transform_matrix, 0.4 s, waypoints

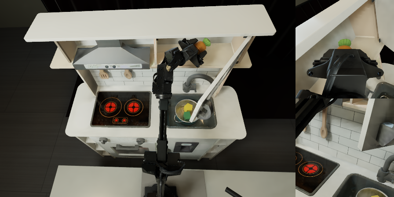R 417 -140 387, 66 -72 -23, -74 -55 -39, 36. Camera 0 -1 797, 50 5 -86, -1 -100 -7
matrix: -0.154 -0.735 0.660 0.417 -0.425 -0.554 -0.716 -0.140 0.892 -0.391 -0.227 0.387; gripper: 0.036

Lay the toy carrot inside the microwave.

matrix: -0.133 -0.750 0.648 0.449 -0.430 -0.545 -0.720 -0.141 0.893 -0.374 -0.250 0.362; gripper: 0.000
